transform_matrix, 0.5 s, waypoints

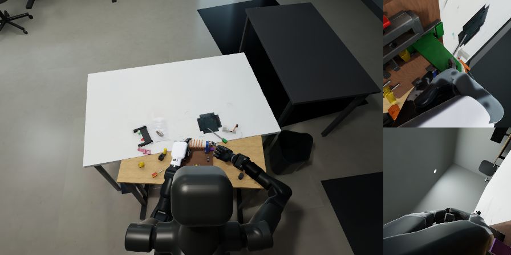R 526 -100 106, 56 74 36, 52 2 -85, 5, tips -22 114 160, -23 141 178, -27 98 112, -47 103 114, -64 103 107. L 512 28 95, 43 -74 -51, 73 -5 69, 58, tips 47 99 159, 49 177 163, 42 111 103, 62 113 95, 77 117 89. Camera -90 27 1272, 52 -1 -85, -1 -100 0
right matrix: 0.639 0.524 0.564 0.526 -0.670 0.018 0.742 -0.100 0.378 -0.852 0.363 0.106; gripper: 0.005; thumb: -0.022 0.114 0.160; index: -0.023 0.141 0.178; middle: -0.027 0.098 0.112; ring: -0.047 0.103 0.114; little: -0.064 0.103 0.107
left matrix: 0.533 0.727 0.434 0.512 0.669 -0.048 -0.742 0.028 -0.518 0.685 -0.512 0.095; gripper: 0.058; thumb: 0.047 0.099 0.159; index: 0.049 0.177 0.163; middle: 0.042 0.111 0.103; ring: 0.062 0.113 0.095; little: 0.077 0.117 0.089

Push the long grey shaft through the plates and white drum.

right matrix: 0.565 0.743 0.359 0.524 -0.538 0.001 0.843 -0.105 0.626 -0.669 0.400 0.101; gripper: 0.000; thumb: -0.021 0.114 0.160; index: -0.022 0.138 0.177
left matrix: 0.534 0.726 0.433 0.512 0.669 -0.049 -0.741 0.028 -0.517 0.686 -0.513 0.095; gripper: 0.063; index: 0.049 0.176 0.163
